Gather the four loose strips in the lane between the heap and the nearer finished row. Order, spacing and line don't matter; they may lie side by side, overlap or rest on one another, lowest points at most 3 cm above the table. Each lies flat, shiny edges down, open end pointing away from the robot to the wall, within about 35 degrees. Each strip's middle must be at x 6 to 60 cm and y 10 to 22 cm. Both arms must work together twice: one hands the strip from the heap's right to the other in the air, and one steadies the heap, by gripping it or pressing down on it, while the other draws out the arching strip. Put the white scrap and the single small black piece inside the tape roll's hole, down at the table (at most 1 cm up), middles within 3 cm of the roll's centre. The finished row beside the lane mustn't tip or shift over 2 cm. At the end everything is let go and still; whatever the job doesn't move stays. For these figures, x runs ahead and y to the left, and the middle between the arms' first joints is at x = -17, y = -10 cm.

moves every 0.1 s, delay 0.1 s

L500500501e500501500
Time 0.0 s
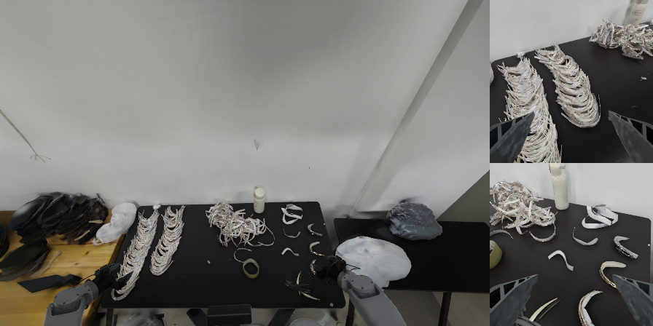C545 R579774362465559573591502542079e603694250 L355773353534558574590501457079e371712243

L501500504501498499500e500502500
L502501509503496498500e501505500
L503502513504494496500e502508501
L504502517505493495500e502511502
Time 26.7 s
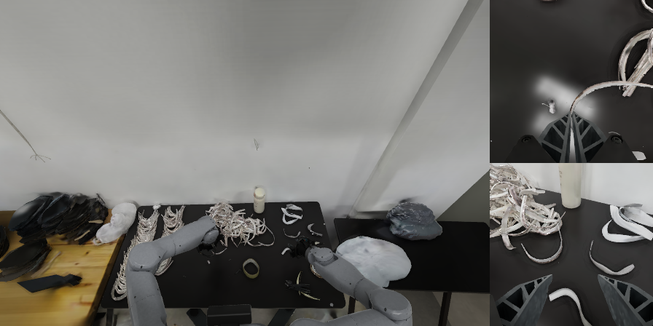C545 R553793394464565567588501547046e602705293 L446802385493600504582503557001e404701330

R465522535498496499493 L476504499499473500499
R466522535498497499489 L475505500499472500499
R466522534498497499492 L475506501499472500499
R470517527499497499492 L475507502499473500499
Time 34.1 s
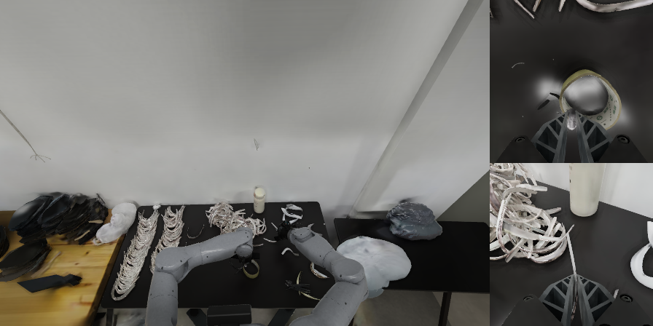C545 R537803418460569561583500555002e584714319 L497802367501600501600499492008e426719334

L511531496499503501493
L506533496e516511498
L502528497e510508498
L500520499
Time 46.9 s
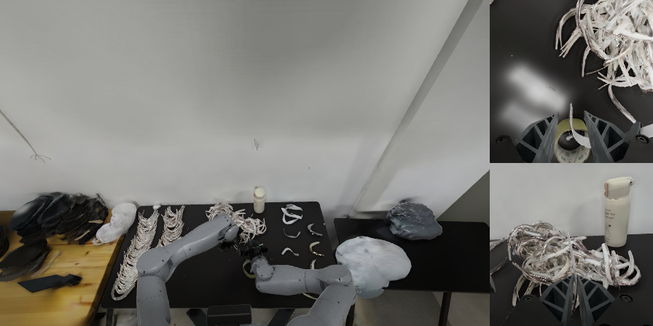C545 R497788396476536590597514520002e578727319 L478787385506599511574488566027e411714331

L500501500500500500473
L501500500500500500485
hold
hold
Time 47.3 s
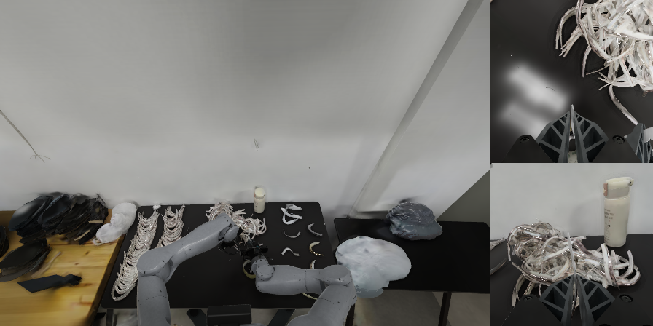C545 R498788396477536590597514520002e578727319 L478788385506599512574488566003e411715331

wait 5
R499500500500500500523
R499500500500500500523
R499500500500500500516
hold
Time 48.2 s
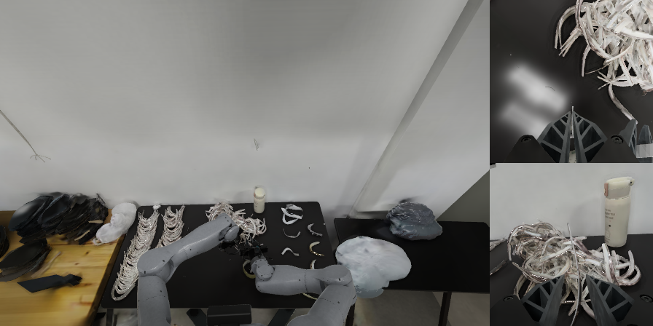C545 R497788396476536590597514520023e578727319 L479788385506599512574488566001e411715331

hold
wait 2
R506490486
R510479472
R512475469
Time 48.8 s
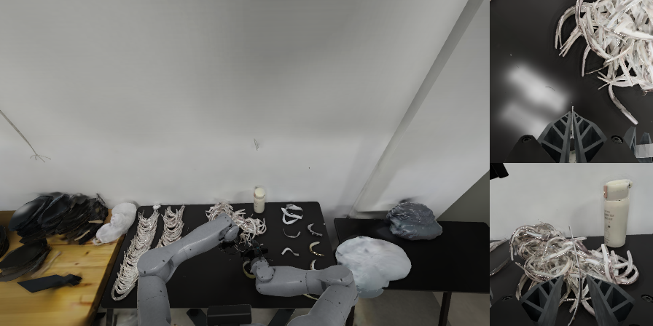C545 R498785393476536590597514520024e580726317 L478788385506599512574488566001e411715331

R513475472
R507479494 L477503487496505500499
R501482514 L454505474491509501499
R497487526499494497500 L438508469489509502499
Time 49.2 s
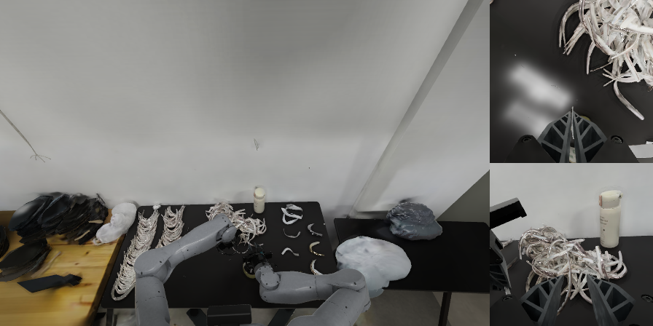C545 R501777386476537590597514520024e587721313 L473788381507600507578490562001e407714329

R496494527497488495500 L441508468489510502499e462502475
R502501531496486493500 L441510468489510502499e467502475
R504505533496486492500 L444511469489510501499
R504506532496486492500 L442513469489510502499
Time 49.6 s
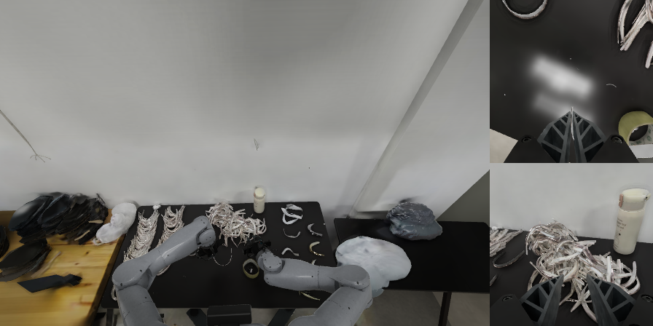C545 R499778397462546580592508539024e587715315 L447791367504599489588502548001e391714319

R502506530495485493500 L442515468489510502499
R501506529495485493500 L442518468489510502499
R502507529496485492500 L442520467489509502499
R501508528496484492500 L443522467489509502499e485490485
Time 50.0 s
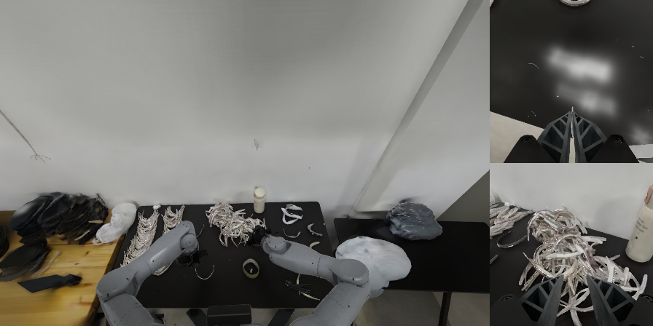C545 R499781406451555568582504556024e585711319 L428797357500597476593509535001e384713311

R500508528495484492500 L443523468489509502499e488489488
R500507528495485492500 L444523471490510503499
R499507528495485492500 L447524473490510503499
R499506523496488493500 L467529480493505501499
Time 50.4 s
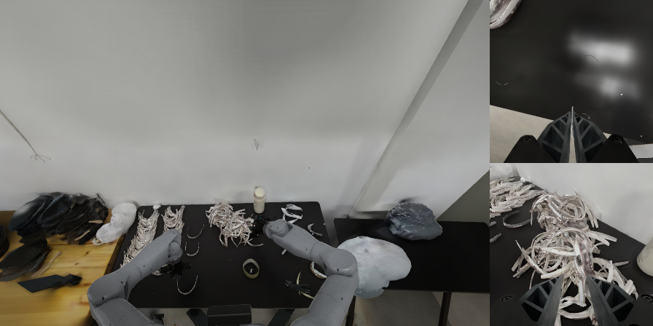C545 R499786415444566550567501574024e577709326 L406806345493593463597515518001e380711307

R498504519498491495500 L483533489e506505506
R498502510499495498500 L495526495e507501510
R500500505 L496516498
L499508501500501501517
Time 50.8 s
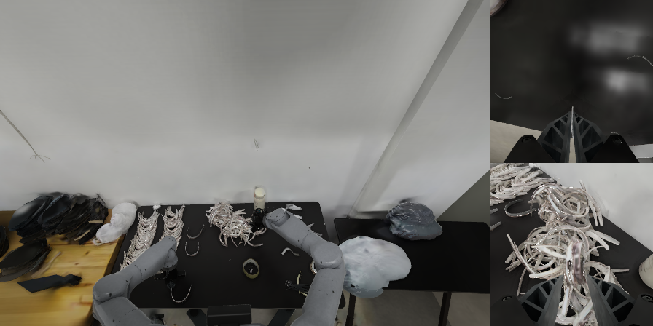C545 R498787421442570542559500581024e569708332 L399816341492591459598516516001e381713308

L499505499499501501517
L499503499500500500513
L500502499e501496503
Le501496503
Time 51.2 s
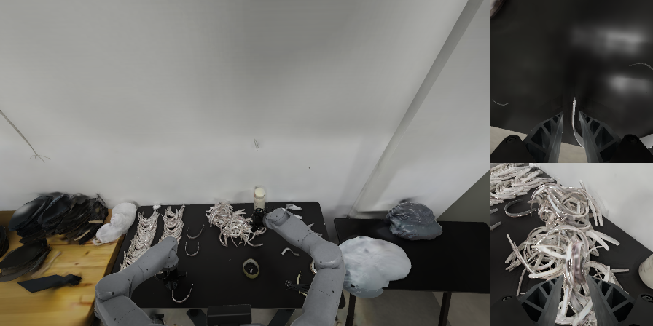C545 R498787421442570541559500581024e568708332 L399818341492591459598516515017e382714309

hold
hold
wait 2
L502481505
L504461511
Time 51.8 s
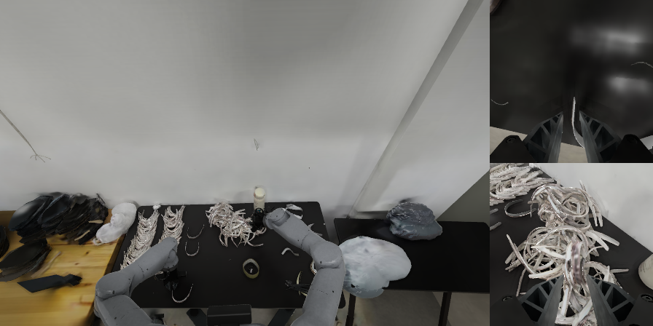C545 R498787421442570542559500581024e568708332 L400816341492590458598516515017e381711309

L514461529508503499500
L524471539516506499500e499478503
L534477544519507497492e501482504
L535478546520507497492
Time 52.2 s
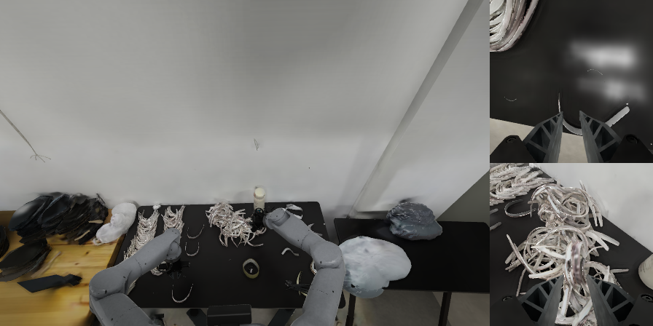C545 R498787421442570542559500581024e568708332 L407804352491596472598513513016e381705310

L538480548520507497493
L540481548520508497500
L540485548520508497492
L540488547520507496494
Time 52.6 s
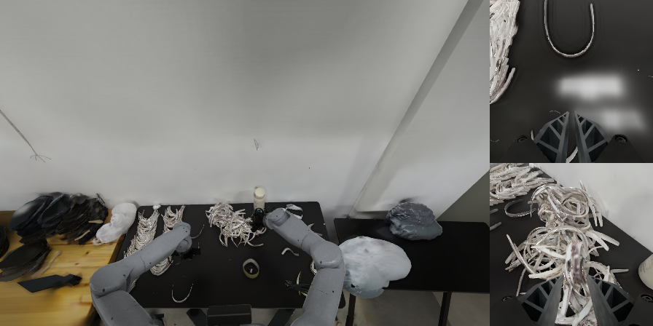C545 R498787421442570542559500581024e568708332 L423796375494600506600506504000e384703314

L540493546518507497500
L540496546516506497500
L540500546516506497500
L539502546516506498500
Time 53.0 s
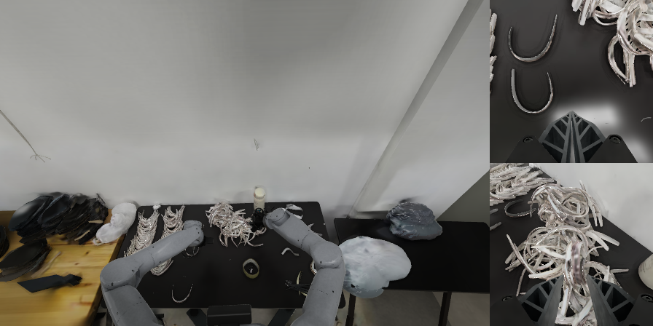C545 R498787421442570542559500581024e568708332 L437793392499596529600502497000e389705319

L540505546516506498500
L541506547516506497500
L534511540513505498500
L527515534511504498500
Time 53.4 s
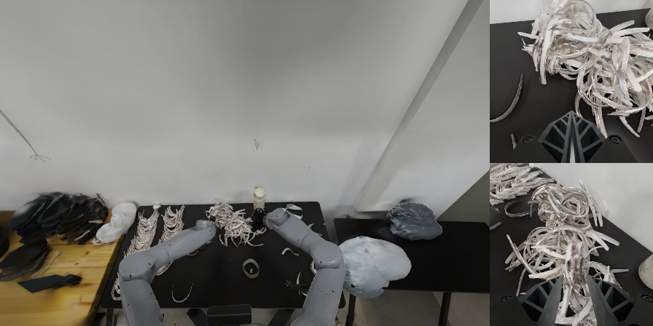C545 R498787421442570542559500581024e568708332 L454795414506585553599500488000e400711326

L515523521506502499500
L504530511
L499525504
L499517500
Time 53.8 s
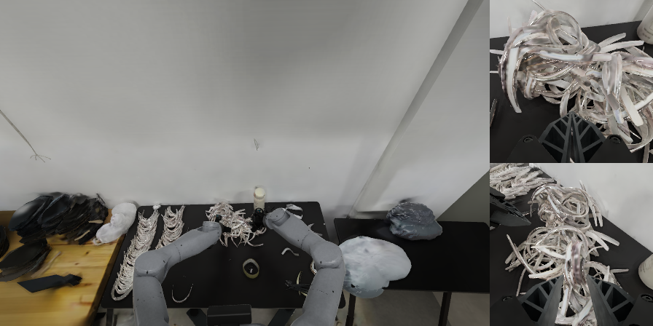C545 R498787421442570542559500581024e568708332 L458802420508582557599500486000e407715329

L500511499
L500509499
L499505499
L499503499
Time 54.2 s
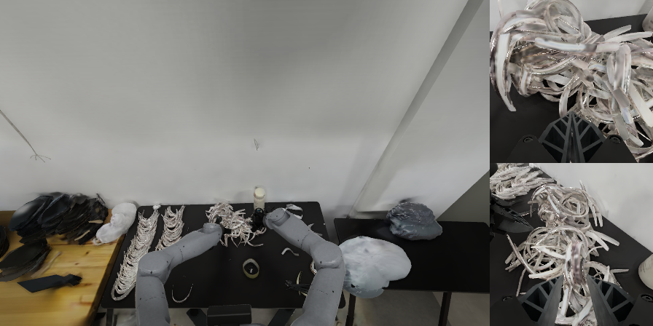C545 R498787421442570542559500581024e568709332 L458806420508582557599500486000e409717329

L499503498
L499503498
L499503498
L499503498
L499503498
L499503499
L499503499
L499503499
L499503498
L499503498
L499503498
R494514505 L499503498
R488529510 L499503498
R483534508 L499503498
R482529507 L499503498
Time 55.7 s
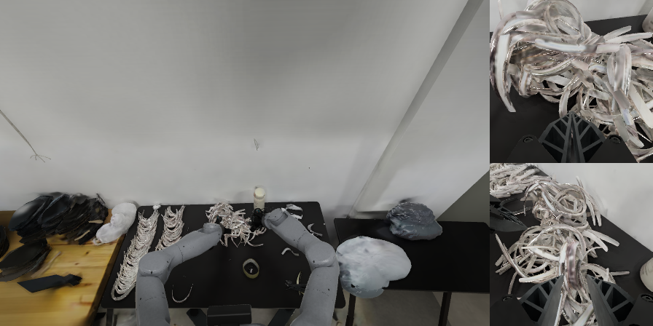C545 R495795425442570542559500581024e562713334 L459806421508581557599500486000e409717329

R488517505 L499503498
R492509502 L499503498
R496504500500500499476 L499503498
R498502499500500500476 L499503498
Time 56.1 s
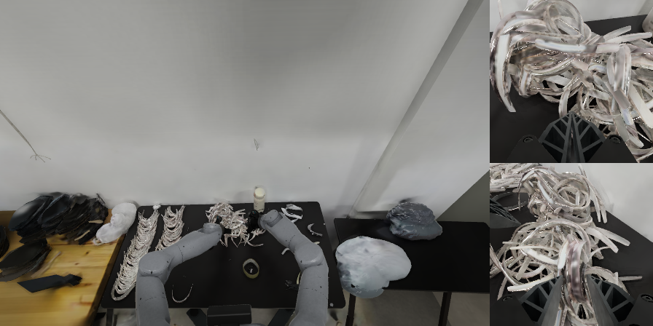C545 R492799426443570542559500581015e555717336 L458806421508581558599500486000e409717329

R499502498500500500486 L499503498
R499502498499500500486 L499503498
R499502498499500500487 L499503498
R500494497 L499503498
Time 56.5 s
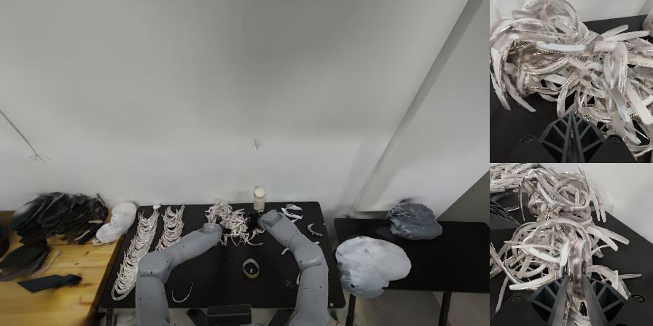C545 R492799426443570542559500581014e556716336 L458806421508581558599500486000e409718329

R500487495 L499503498
R501480496 L499503498
R502476497 L499503498
R502470497 L499503498
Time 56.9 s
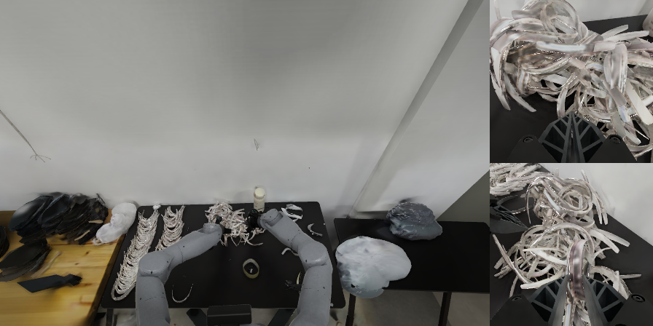C545 R492794424443571541558500581014e559713335 L458806421508581558599500486000e409718329

R503465495 L499503498
R503462495 L499503498
R503462495 L499503498
R502462495 L499503498
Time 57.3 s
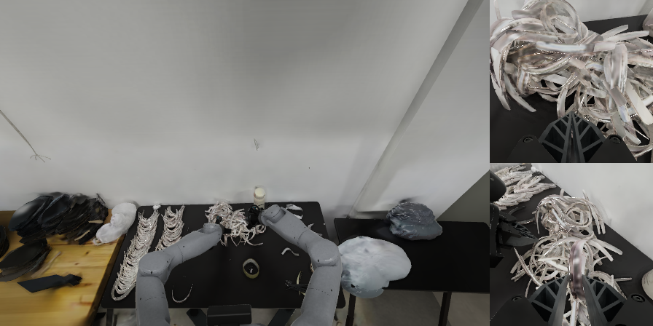C545 R493781422443571541559500581014e566706334 L458806421508581558599500486000e409718329

R502461495 L499503498
R502475498 L499503498
R501490501 L499503498
L499503498
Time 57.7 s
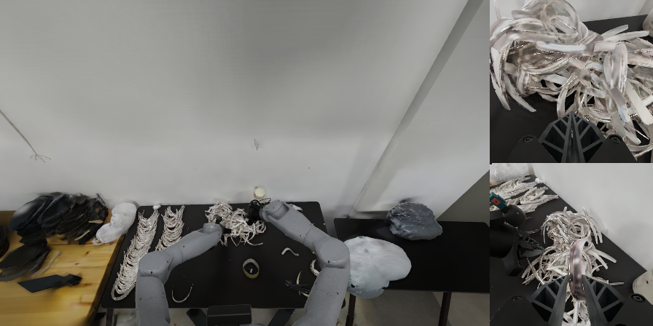C545 R493770421442570542559500581014e571700332 L458806421508581558599500486000e408717329

L499503498
L499503498
L499503498
L499503498
L499503498
L499503498
L499503498
L499503498
L499503498
L499503498
L494483494
L489464491
L479453493501500500514
L472455492503501499506
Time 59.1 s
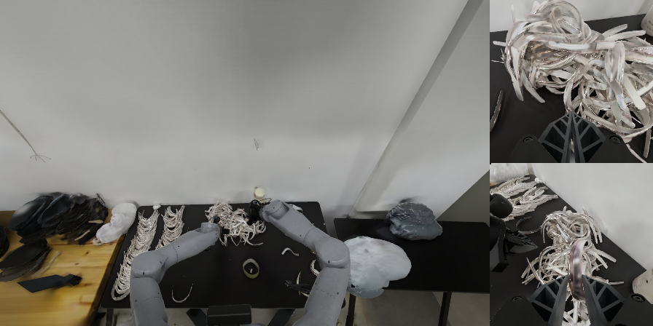C545 R494770421443571542559500581014e571700331 L455799417508583556599500486001e402713327

R485504480507496495490 L457468486504501499506
R470508460514491490490 L447475483504501499500
R459509445516487490490 L440480480504501500509
R462508447516488490490 L440479480504501500507
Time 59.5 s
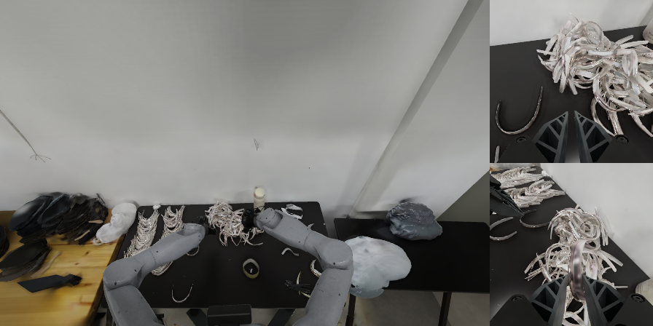C545 R486772411446570547552484584014e573700330 L438788410510580559599500484008e386706316

R461511448516489489490 L440480479504501499510
R460513450516489489490 L440479480504501499507
R455517450515488490490 L439480479504500500510
R454519453514488490490 L440479480505500500507
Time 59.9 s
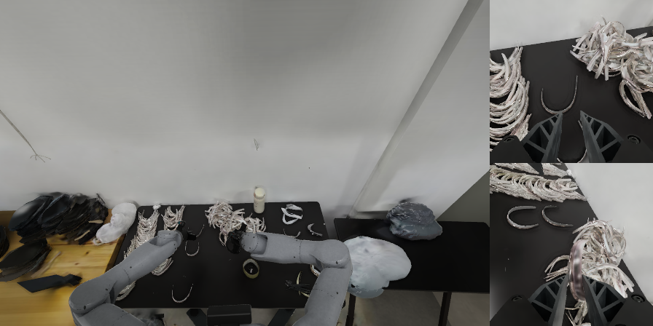C545 R469777391450565558533453581014e568703332 L412781400513577563598500480022e372701295

R452523456513489490490 L440480479504500499509
R450525459512490491490 L439480479504500499506
R448529461511490491490 L438479480504500500510
R447531465512490491490 L438480480504500500507
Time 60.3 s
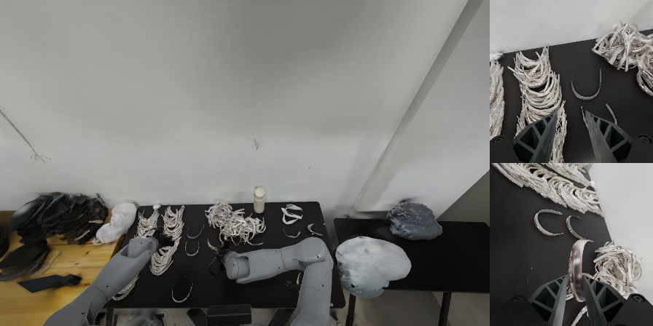C545 R451786377452560564515434574014e552711337 L389774391515574566597500478033e367699278

R446532467512490491490 L450482485504500500507
R446532467512490491490 L461485490504499500500
R450532470511491492490 L481489497
R455533473510492493490 L492494501
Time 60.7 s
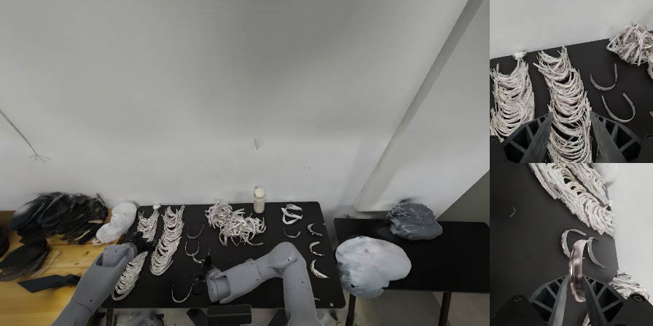C545 R434797367451555568499422563014e533721338 L375770386516572568597500477039e365699269

R472534483506495496490 L500495503
R487535490e475517487 L500495503
R498527497e487510492 L500495503
R499517499 L500495503
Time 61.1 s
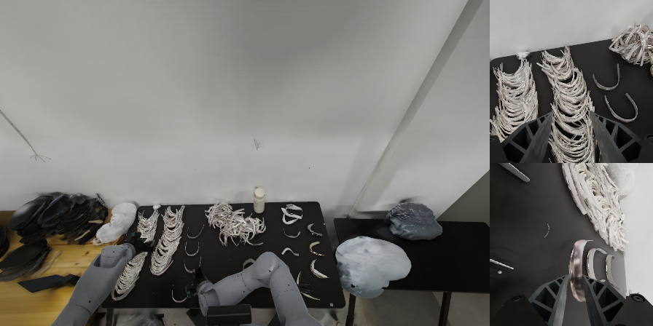C545 R425810362450553569492418557014e519728333 L374770386515571568598500478039e365699268

R499508500500500500514 L500495503
R500505500500500500513 L500497502
R499502500500500500511 L500498501
hold
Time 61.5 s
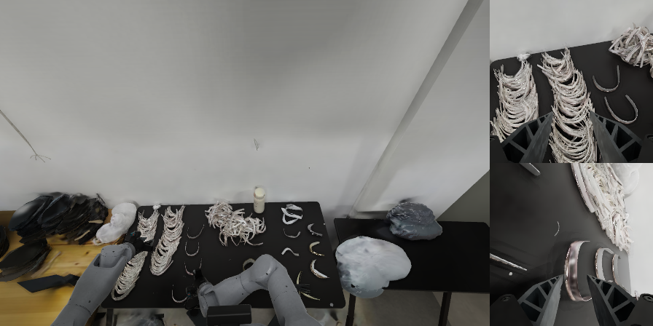C545 R425813362450553569492418557025e517730331 L374769386515571569598500478039e365699268

hold
hold
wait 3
R508500490
R515500480
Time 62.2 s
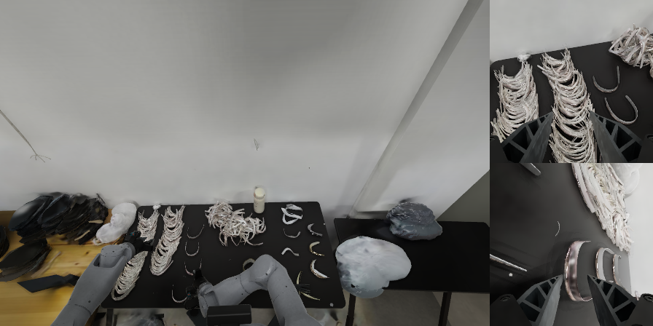C545 R425813361450552569492418557026e519730332 L374769386515571569598500478039e365699268

R521488478
R524475483
R526463492499501502500
R529459496499502502500
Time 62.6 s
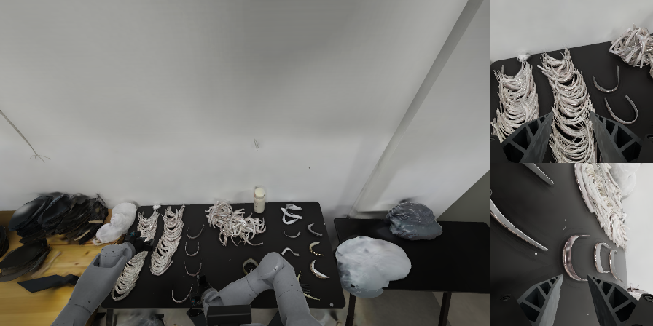C545 R434805352450553568492419558026e528728334 L374769386515571569598500478039e365699268

R535460501495507506500e538475512
R540462504491511511500e544477508
R543464509491512512500
R545467510490513512500
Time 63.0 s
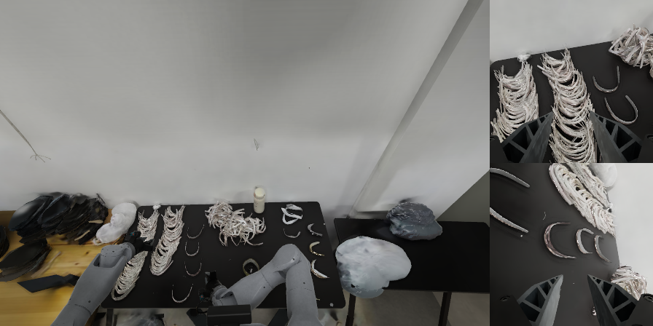C545 R448790352451554568509425566026e544720336 L374769386515571569598500478039e365699268

R545468510490514512500
R545467510490514512500
R536474508492511510500
R528480507494509508500
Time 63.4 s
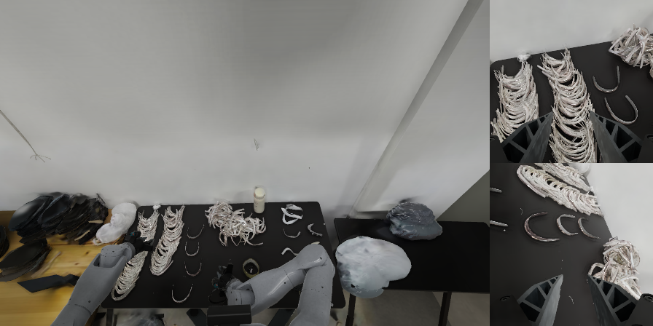C545 R464779355454556569532438572026e562716333 L374769386515571569598500478039e365699268

R516489504497505504500
R507495503
hold
hold
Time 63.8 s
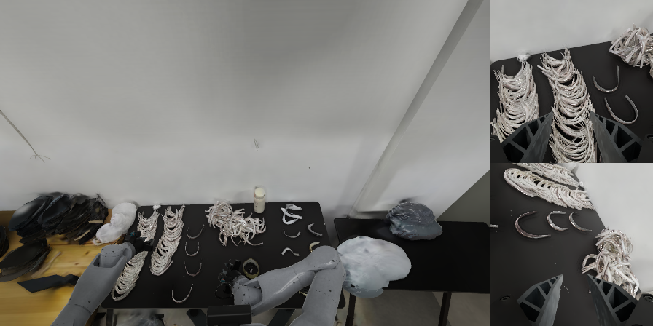C545 R468776356455557569537442572026e568714331 L374769386515571569598500478039e365699268

hold
hold
hold
hold
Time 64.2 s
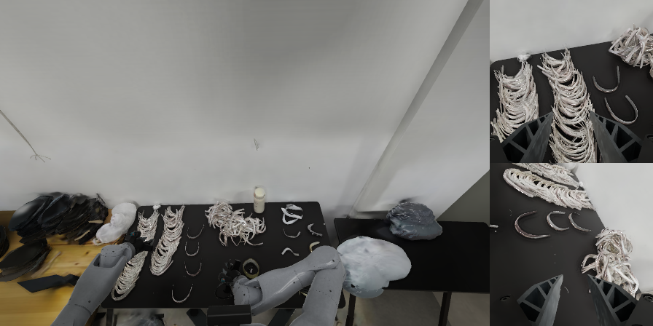C545 R468776356455557569537442572026e569714331 L374769386515571569598500478039e365699268

hold
hold
hold
hold
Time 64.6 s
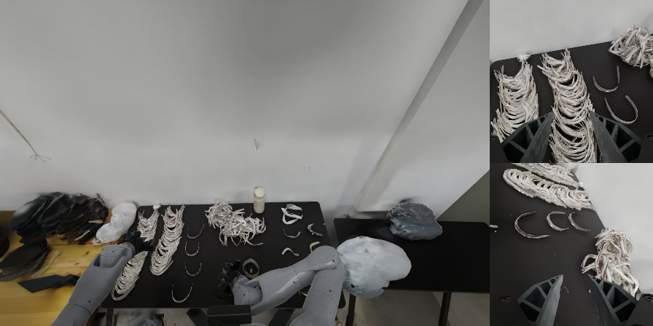C545 R468776356455557569537442572026e569714331 L374769386515571569598500478039e365699268

hold
hold
hold
hold
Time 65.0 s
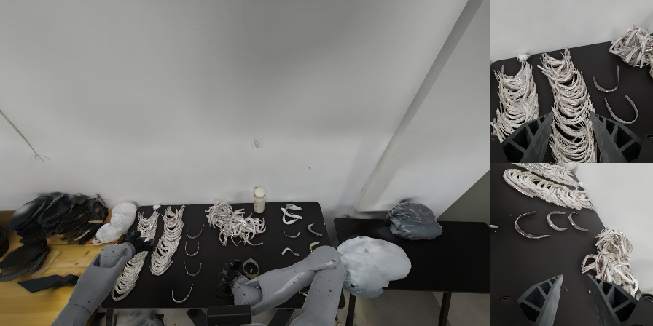C545 R468776356455557569537442572026e569714331 L374769386515571569598500478039e365699268

done
